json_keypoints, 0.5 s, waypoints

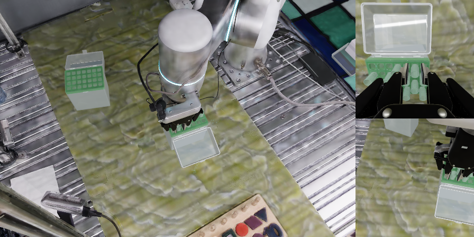R 409 205 153, 0 0 -100, 99 -12 0, 22. Camera 615 528 1008, -23 -37 -90, -88 48 2
{"arm": {"points": [409.1, 204.8, 273.4, 387.7, 207.6, 153.5, 429.5, 202.7, 153.3]}}

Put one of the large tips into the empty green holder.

{"arm": {"points": [410.7, 206.2, 279.5, 401.2, 207.8, 159.4, 421.1, 205.5, 159.5]}}
